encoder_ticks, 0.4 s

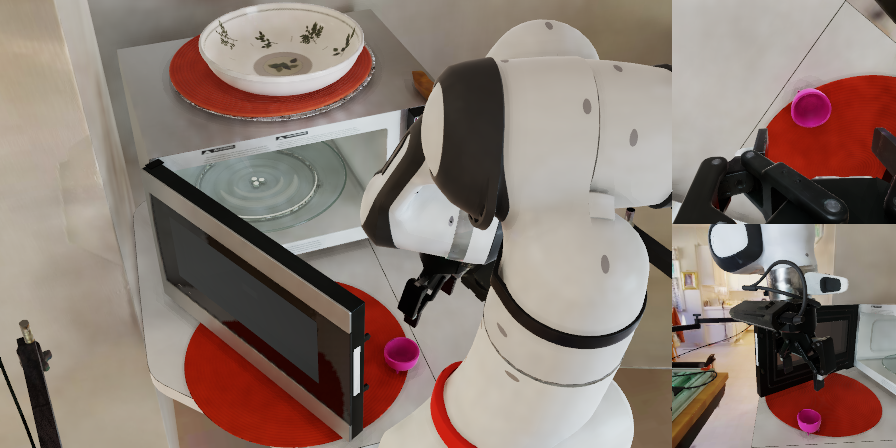R joints 9 -9 -20 -159 12 156 -59, 407 -65 150, 12 10 -99, -61 80 1, 88. Camera -415 246 1028, 76 -16 -63, -21 -98 -1
2148,1946,1819,244,2180,3822,1373,88

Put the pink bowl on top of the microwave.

2247,2069,1779,272,2532,3881,956,88
